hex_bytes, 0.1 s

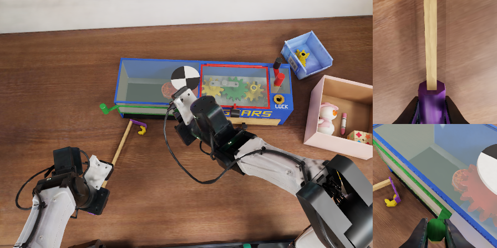R -31 760 336, -56 57 60, 74 0 68, 16. L -257 858 123, 2 100 7, 95 0 -31, 20. Camera 885, -1 93 37, 100 1 0

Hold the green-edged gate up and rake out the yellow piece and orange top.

800800800800800800E3C7ED7F47FE7F57F6812EBC
